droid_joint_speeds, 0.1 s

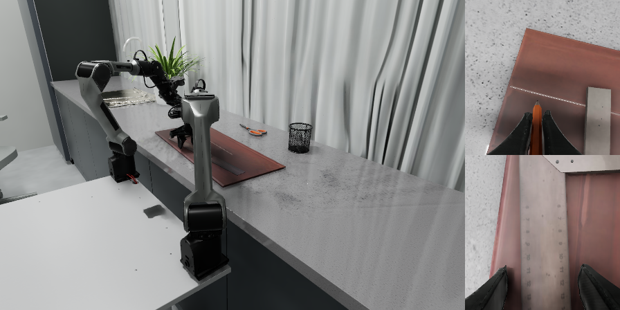R joints 57 124 -109 19 58 -44, 217 189 23, -4 47 -88, 100 6 -1, 52. L joints 20 68 -56 -11 49 14, 297 380 111, 61 10 -79, 16 -99 0, 7. Camera -288 -780 430, 55 73 -39, 80 -60 0

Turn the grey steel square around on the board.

[0.00, 0.01, 0.05, 0.01, -0.06, -0.03, 0.48, 0.00, 0.00, 0.00, 0.00, 0.00, 0.00, 1.00]
